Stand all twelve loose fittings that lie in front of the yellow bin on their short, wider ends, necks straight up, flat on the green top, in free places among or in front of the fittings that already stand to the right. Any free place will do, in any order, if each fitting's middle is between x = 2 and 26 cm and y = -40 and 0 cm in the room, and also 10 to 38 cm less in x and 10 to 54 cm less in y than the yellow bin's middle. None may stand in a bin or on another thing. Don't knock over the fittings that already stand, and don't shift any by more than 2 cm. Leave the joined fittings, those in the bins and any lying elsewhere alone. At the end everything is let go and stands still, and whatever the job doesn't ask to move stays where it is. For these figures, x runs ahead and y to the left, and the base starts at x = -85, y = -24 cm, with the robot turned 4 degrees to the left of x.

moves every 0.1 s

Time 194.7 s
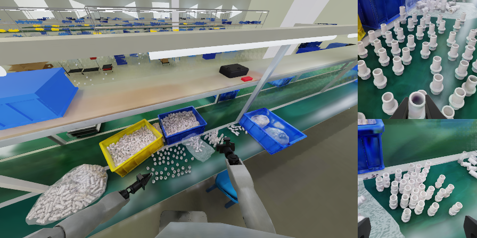C546 R595688365509544589599484498089e583651209 L447724312565529570574499432016e385620216 E500546

L499508499e509508494
L498507501e510509493
L499509499
L502512493
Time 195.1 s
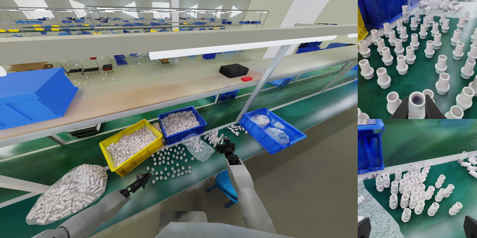C546 R595688365509544589599484498089e583651209 L446726314565528571574500433016e388622214 E500546

L501507495
hold
hold
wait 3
L499502500
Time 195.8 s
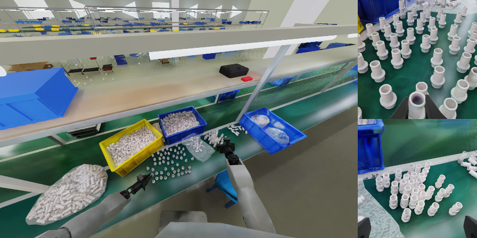C546 R595688365509544589599484498089e583651209 L447728312565529570574500432016e389623214 E500546

L499506500
L499508500
L501507500
L501506501
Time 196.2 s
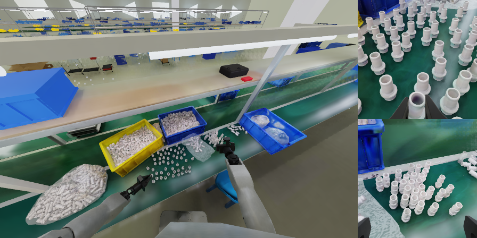C546 R595688365509544589599484498089e583651209 L446731311565529570574500432016e391625214 E500546

L501506501e511509496
L501504501e510507494
L502505499
L504509494
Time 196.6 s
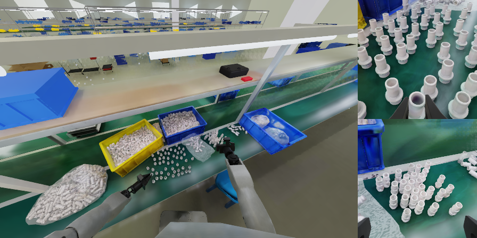C546 R595688365509544589599484498089e583651209 L445732313564528571574501433016e394628214 E500546

L502507496
L502504499
L502503500e508505496
L501502500e507505495
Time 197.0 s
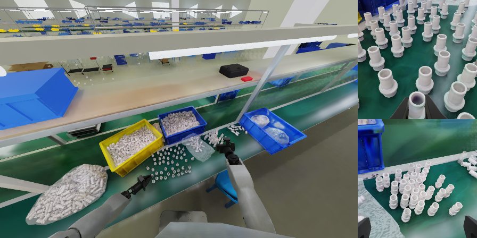C546 R595688365509544589599484498089e583651209 L445734313565528571574501432016e396629213 E500546

L502501499
L503501496
L501501496
hold
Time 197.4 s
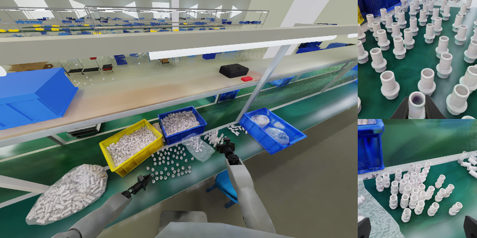C546 R595688365509544589599484498089e583651209 L446734313565528571574500433016e397630213 E500546

hold
L501500499500500500516
L501500499500500500516
L501500500500500500514
hold
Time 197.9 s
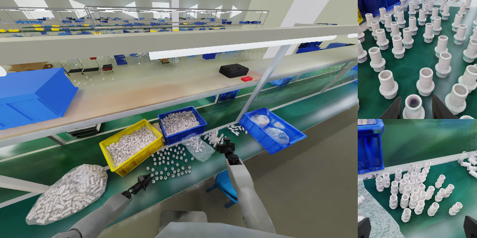C546 R595688365509544589599484498089e583651209 L446734313565528571574500433030e397630212 E500546

L497493497
L494486494e492492486
L490478488e484485480
L483476484
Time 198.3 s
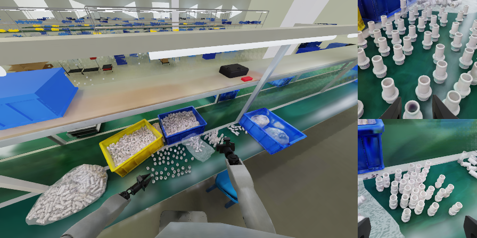C546 R595688365509544589599484498089e583651209 L445729310565527571574500432030e394627208 E500546

L483474481
L483472484
L485473488
L486476490
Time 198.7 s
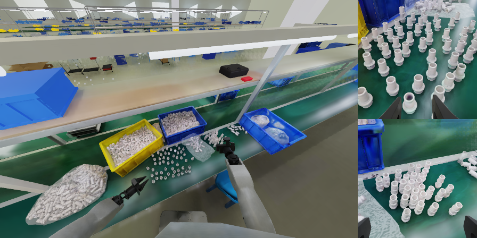C546 R595688365509544589599484498089e583651209 L440720304565528570573500432030e384618203 E500546

L489480492e487482489
L491483492e490486489
L493488491
L497490490
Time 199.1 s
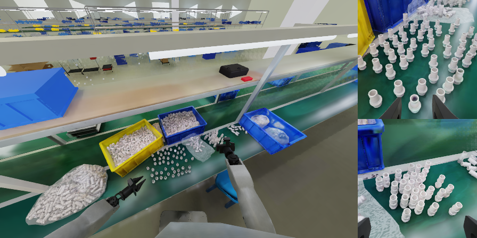C546 R595688365509544589599484498089e583651209 L437713302565528571573500432030e380613200 E500546

L496494495
L497496500
L498497502
L498497502
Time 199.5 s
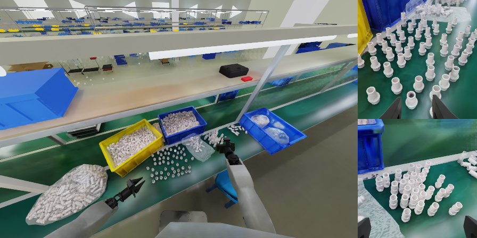C546 R595688365509544589599484498089e583651209 L437713300566528570573500432030e379611199 E500546

L499498502
L498498502
L499498502
L499498501
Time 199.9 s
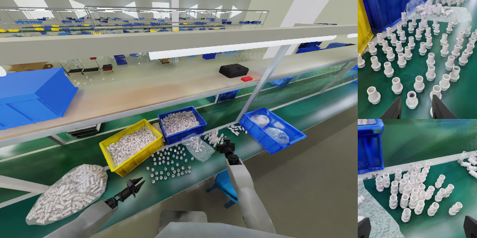C546 R595688365509544589599484498089e583651209 L437713301565528570573500432030e379611199 E500546

hold
hold
hold
hold
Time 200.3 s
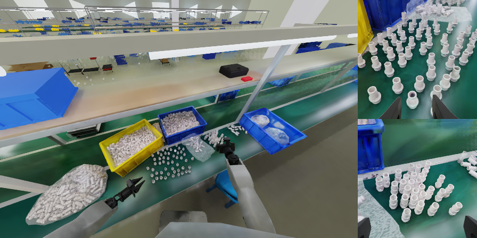C546 R595688365509544589599484498089e583651209 L436713301565529570573500432030e379611199 E500546

hold
hold
hold
hold
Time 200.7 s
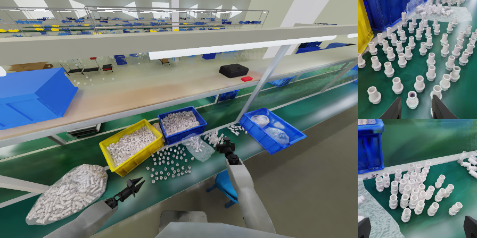C546 R595688365509544589599484498089e583651209 L436713301565529570573500432030e379611199 E500546

done
